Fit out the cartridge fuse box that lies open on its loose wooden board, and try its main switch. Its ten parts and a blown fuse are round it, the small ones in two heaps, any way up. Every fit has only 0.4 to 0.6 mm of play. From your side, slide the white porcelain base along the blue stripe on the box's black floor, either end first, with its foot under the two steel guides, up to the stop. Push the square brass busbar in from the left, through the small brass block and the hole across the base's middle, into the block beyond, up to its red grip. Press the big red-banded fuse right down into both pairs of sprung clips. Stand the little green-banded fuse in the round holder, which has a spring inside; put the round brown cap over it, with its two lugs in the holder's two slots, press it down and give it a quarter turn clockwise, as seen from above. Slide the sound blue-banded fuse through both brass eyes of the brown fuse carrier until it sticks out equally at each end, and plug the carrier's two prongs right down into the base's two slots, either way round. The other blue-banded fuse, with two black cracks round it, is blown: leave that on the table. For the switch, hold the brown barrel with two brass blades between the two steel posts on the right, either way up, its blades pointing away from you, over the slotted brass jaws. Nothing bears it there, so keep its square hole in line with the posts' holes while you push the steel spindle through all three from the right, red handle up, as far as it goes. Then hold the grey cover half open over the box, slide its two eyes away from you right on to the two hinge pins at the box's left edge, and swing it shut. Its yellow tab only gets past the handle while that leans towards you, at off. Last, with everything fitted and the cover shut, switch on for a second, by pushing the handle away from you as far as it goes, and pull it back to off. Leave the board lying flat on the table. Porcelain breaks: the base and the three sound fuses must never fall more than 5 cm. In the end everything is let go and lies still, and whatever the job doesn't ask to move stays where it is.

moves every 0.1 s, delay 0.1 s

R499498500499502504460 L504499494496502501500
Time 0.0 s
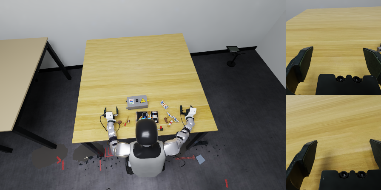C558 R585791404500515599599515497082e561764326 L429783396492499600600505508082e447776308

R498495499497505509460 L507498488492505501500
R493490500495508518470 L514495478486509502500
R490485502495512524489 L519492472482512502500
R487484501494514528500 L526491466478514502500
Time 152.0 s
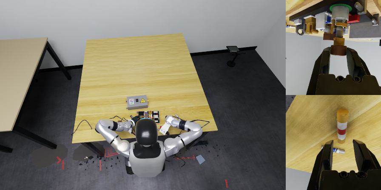C558 R550788363519594528421498561030e575727328 L491778372558553562425505566025e433724335

L500505499
L500506500
L500506500
L500506500
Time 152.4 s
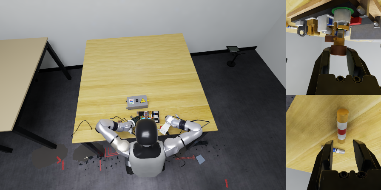C558 R550788363519594528421498561030e575727328 L492779371558553561426505567025e433725335

L499504500
L499503500
L499502500
L499502500
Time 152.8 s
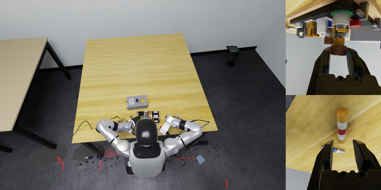C558 R550788363519594528421498561030e575727328 L491780372558553561425505566025e433725336

L499502500
L499502500
L499502499
L500502499
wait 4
L499502500
L500504500
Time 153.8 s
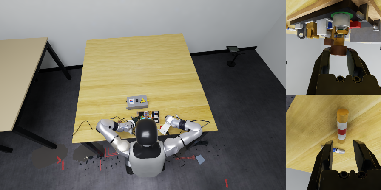C558 R550788363519594528421498561030e575727328 L491781371558554561425505566025e433726336

L500503501
hold
L500500501
hold
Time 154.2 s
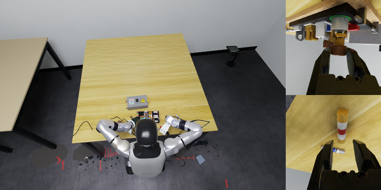C558 R550788363519594528421498561030e575727328 L491782372558554561425505566025e434726336

L500501500
hold
L500502499
L500502499
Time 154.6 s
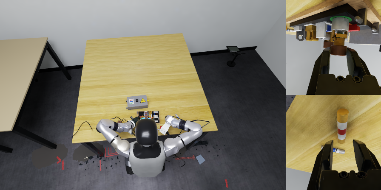C558 R550788363519594528421498561030e575727328 L491782372558554561425505566025e434727336

L500502499
L500502499
L500503500
L500503500
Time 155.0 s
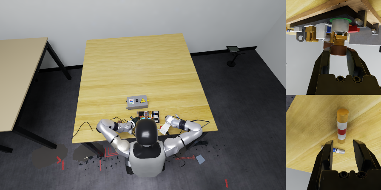C558 R550788363519594528421498561030e575727328 L491783372558553561425505566025e434727336

L500503500
L500503500
L500502500
hold
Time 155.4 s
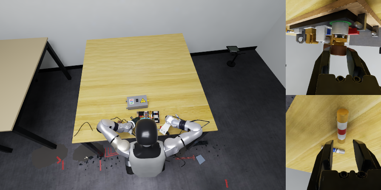C558 R550788363519594528421498561030e575727328 L491784372558554561425505566025e434728336

hold
hold
L500501500500500501515
L500501500500500501515
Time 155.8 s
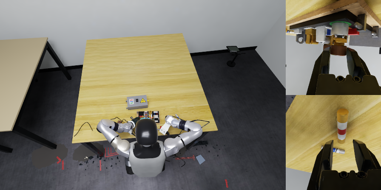C558 R550788363519594528421498561030e575727328 L491784372558554561425505566026e434728336

L500501500500500500510
hold
hold
hold
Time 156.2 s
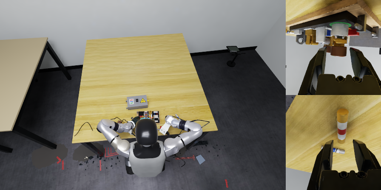C558 R550788363519594528421498561030e575727328 L491784372558554561425505566038e434728337

hold
L496496497
L493493493
L491490487
L491490483
L495493487496497501500
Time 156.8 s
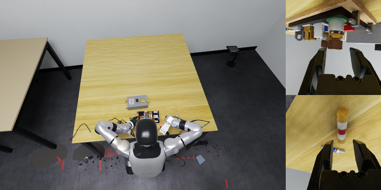C558 R550788363519594528421498561030e575727328 L488781370557553563424504565038e432726334

L501496492493494502500
L504499496487485503500
L504497499483479504500
L504497498479474505500
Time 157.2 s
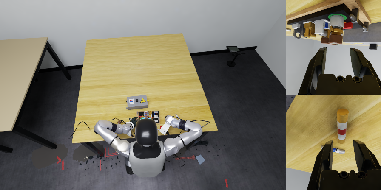C558 R550788363519594528421498561030e575727328 L487779368551558564419506559038e431723333

L502497498477471506500
L502497496476470506500e524492516
L502496497477469506500e525494515
L503494499478469505500
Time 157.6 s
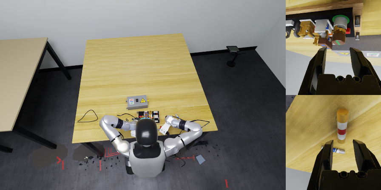C558 R550788363519594528421498561030e575727328 L490778368523578558403511524038e441719340

L504493500478469505500
L503492501481472504500
L504492501483475504500
L503493501488481502500
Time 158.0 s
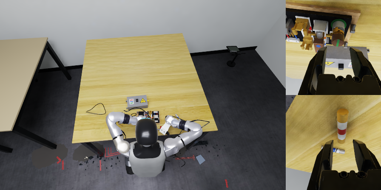C558 R550788363519594528421498561030e575727328 L491776368499591541401504488038e449718344

L503494501491486501500
L502495501495492500500
L503495501498497499500
L503496501
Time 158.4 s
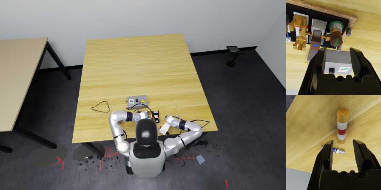C558 R550788363519594528421498561030e575727328 L491776368491595531404500473038e453718346

L503496501
L503496501
L503496501
L502497501
hold
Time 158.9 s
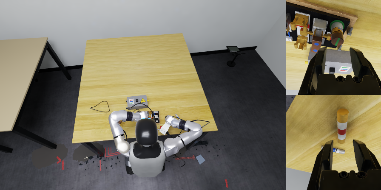C558 R550788363519594528421498561030e575727328 L491775368492595531404501473038e453717346

hold
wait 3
L499508503500498500500
L499514505
L498517506500497500500
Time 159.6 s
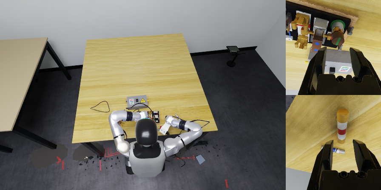C558 R550788363519594528421498561030e575727328 L492776368492595530404501472038e453718346

L497515506
L497513505
L498511504
L498510503
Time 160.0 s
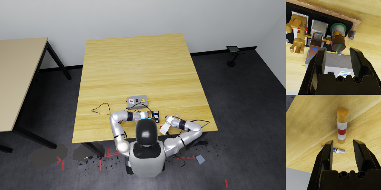C558 R550788363519594528421498561030e575727328 L491780370492595530405501470038e454721347

L498509503
L498510503
L499508502
L499507501
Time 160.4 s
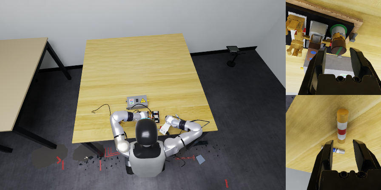C558 R550788363519594528421498561030e575727328 L491783371492595530405502470038e454722347

L499505501
L499504500
L499503500
L499503499
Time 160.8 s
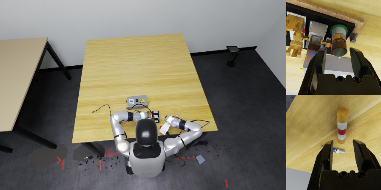C558 R550788363519594528421498561030e575727328 L491783372492595531405502470038e454723347

L499503499
L499503499499501501474
L500502499500500501474
L500501500500500500485
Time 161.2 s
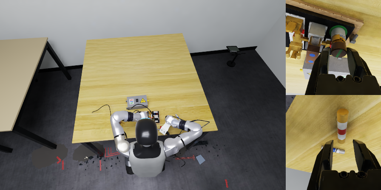C558 R550788363519594528421498561030e575727328 L491784372492595530405501470026e454723347

L500501500500500500488
L500501499500500500488
L500500499500500500488
hold
hold
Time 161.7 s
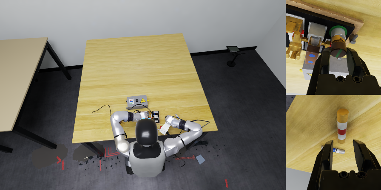C558 R550788363519594528421498561030e575727328 L491784372491595530405501470025e455723347

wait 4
L500501500
L499503499499501500490
L499504499
L499504498499502501490
L499503498
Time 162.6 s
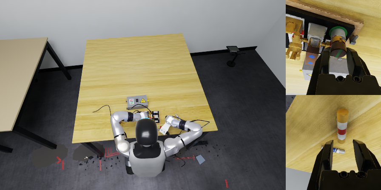C558 R550788363519594528421498561030e575727328 L491785372492595530405501470025e454723347

L500503498
L500502498
L499502498
L499502498
L500502498
L499502498
L499502498
L500502498
L500502499
L499502499
L499502499
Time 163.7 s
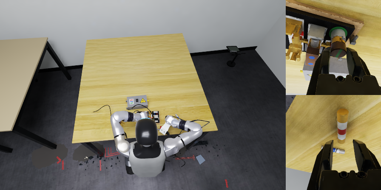C558 R550788363519594528421498561030e575727328 L491785372491595531404501471025e454723347

L499501499
L500501499
L499502499
L499502498499510500490
L500501498499521500490
L500501498499528500490
L500502498499530501490
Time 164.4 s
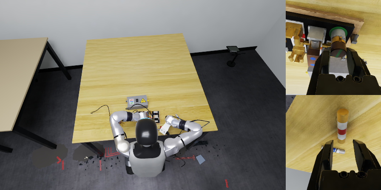C558 R550788363519594528421498561030e575727328 L491785372497595531401501485025e453722347

L500502498499530501490
L500502498500530501490
L500502498500530501490
L500501498499530501490
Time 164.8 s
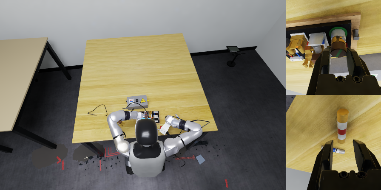C558 R550788363519594528421498561030e575727328 L491785372507595531402501520025e450720345

L500502498499530500490
L500502498499530500490
L500502498499530500490
L500502498499530501490
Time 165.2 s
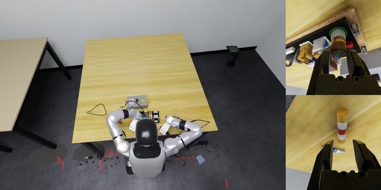C558 R550788363519594528421498561030e575727328 L491785372517595527413501550025e449719345

L500502498500530501490
L500501498500530500490
L500501498500530500490
L500502498499530500490
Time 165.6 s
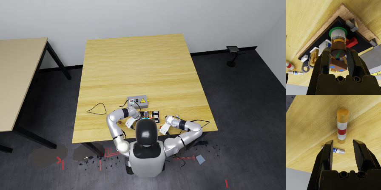C558 R550788363519594528421498561030e575727328 L491785372526595518440501580025e449718345

L500502498500530501490
L500502498500530501490
L500501498500520501490
L500501498499510500490
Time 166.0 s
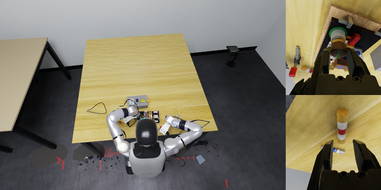C558 R550788363519594528421498561030e575727328 L491785371530595510467501594025e449718344

L500502498499503500490
L501502498
L501502498
L500501498
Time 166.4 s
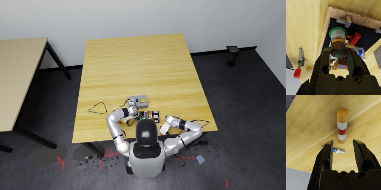C558 R550788363519594528421498561030e575727328 L491785371531595507474501597025e450718345

L500501498
L500501498
L500501498
L501501499
L500501499
hold
L501501498
R501510502 L501501499
R502520503499501500500 L500500500500500500490
R504523506 L500500500500500500515
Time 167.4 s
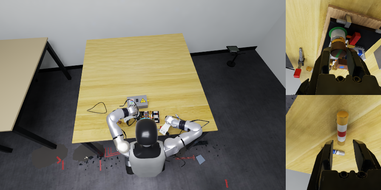C558 R550790363519594527421498561030e575728328 L491785371531595507474501597025e450718345

R506519508 L501500500500500500515
R505514507 L499494500500500500510
R504511505 L499484502
R503507504 L497478502
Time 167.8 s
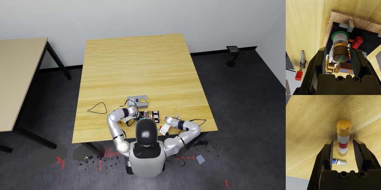C558 R551796364519595526422499562030e573731330 L490786370529595505474503597038e450718344

R502505503 L496476501
R500502502 L490484501501496500500
L484493502500491502500
L472500502499483506500
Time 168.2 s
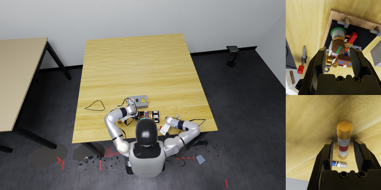C558 R551798365519595526422499562030e573732331 L487780370528596505472503596038e447714342

L463502503499478509500
R501500501501499500477 L453503502498473511500
R501501501500500500477 L449505501497471512500
R500500501500500500489 L446506501497470512500
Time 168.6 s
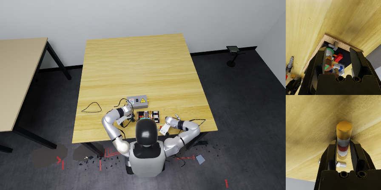C558 R551798365519594527421498562018e573732331 L473783369515599507447502585038e444714340

R500500500500500500492 L446506502497469512500
R500500500500500500492 L451505502497472511500
R500500500500500500492 L457504503498475510500
L468502503500482508500
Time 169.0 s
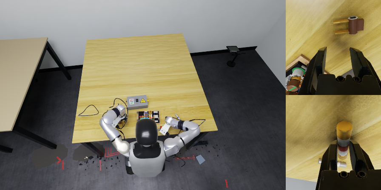C558 R551798365519594527421498562017e573732331 L455786368498600503422496562038e441715339

L476501503500486506500
L487499504501492502500
L494498505502496501500
L499497505
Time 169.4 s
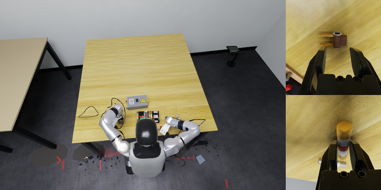C558 R551798365519594527421498562017e573732331 L447787368491600500414492550038e440716339

L500497504
L500497504
L500497504
L501498504
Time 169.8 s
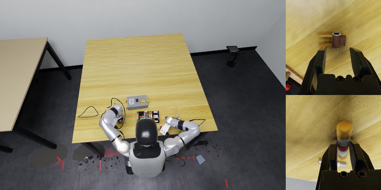C558 R551798365519594527421498562017e573732331 L447787368490600501414491550038e440716339

L501498503
L500499502
hold
hold
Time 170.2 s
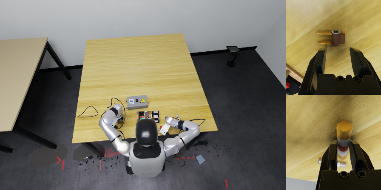C558 R551798365519594527421498562017e573732331 L447786368490600502414491549038e440716338

hold
R500494500 L500504501500500500507
R500488500 L499508502501500501507
R494481502501496502490 L498513502
R485478504501492504490 L498515501
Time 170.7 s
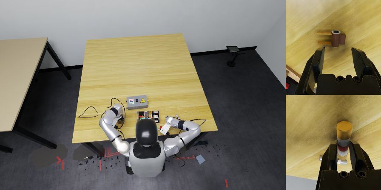C558 R552797366520594527421499562017e574731330 L447787369491600502413491549044e440716339

R470473509502486506490 L498517501
R459468512502482507490 L498518502
R448466516502478508490 L497516503
R443466517502477509490 L497512502
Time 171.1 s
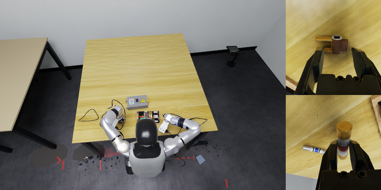C558 R542787369509594532412492546017e572727332 L447794369490599503413490549044e440720340

R440470520503476510490 L498508501
R440472521503476510490 L499505500
R444484519503477510490 L499503500
R453492518503480509490 L499502500
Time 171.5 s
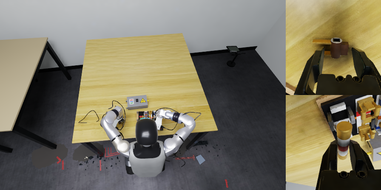C558 R523779374491594534404483521017e566725339 L446796369490599503413490549044e440721341

R470503513503486507490 L499502499
R482507511504491505490 L499502499
R494512508503496503490 L499501499499500500471
R497515504502498501490 L499501500499500500471
